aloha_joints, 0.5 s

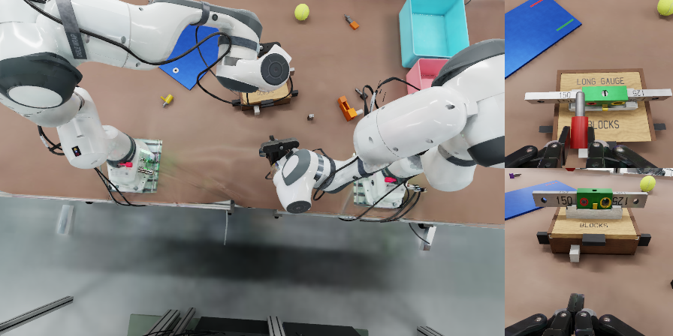R joints 99 10 3 -141 -73 123 146, 74 -53 119, 77 20 -61, 25 -97 0, 1. L joints -63 7 -10 -121 34 124 -107, 259 14 217, 47 12 -87, 22 -97 -2, 19. Camera -246 9 1035, 22 1 -98, 6 -100 0
[-1.103, 0.116, -0.174, -2.115, 0.589, 2.169, -1.860, 0.23, 1.729, 0.168, 0.056, -2.467, -1.269, 2.139, 2.555, 0.01]

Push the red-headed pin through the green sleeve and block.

[-1.112, 0.262, -0.165, -2.103, 0.691, 2.274, -1.993, 0.00, 1.729, 0.172, 0.056, -2.465, -1.268, 2.140, 2.557, 0.00]
